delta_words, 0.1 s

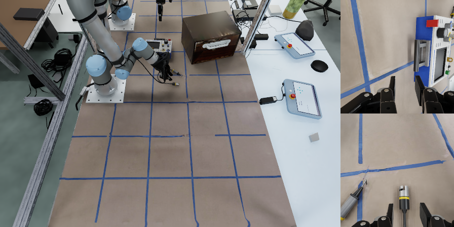R -1 927 802, 57 82 -9, -14 -1 -99, 39. L -84 885 1375, -4 71 -71, -5 -71 -71, 31. Camera 1006, 0 87 49, 100 0 0

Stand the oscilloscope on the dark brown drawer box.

R open 1 L left 2 down 10 near 20 tipaway 0 close 1
